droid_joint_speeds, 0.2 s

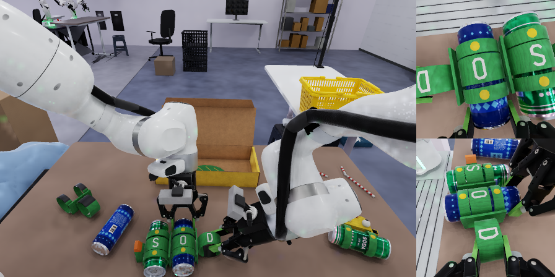R joints 51 -7 1 -157 124 152 -152, 256 -16 41, 11 78 -62, 99 -6 10, 34. L joints 9 13 -50 -131 -8 123 143, 306 74 29, -39 -3 -92, -7 100 0, 53. Camera -113 2 595, 84 1 -54, 2 -100 1

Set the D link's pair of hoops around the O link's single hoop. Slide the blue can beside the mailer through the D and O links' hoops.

[0.00, 0.00, 0.00, 0.00, 0.00, 0.00, 0.00, 1.00, 0.01, -0.07, -0.03, -0.07, -0.07, 0.02, 0.02, 0.85]
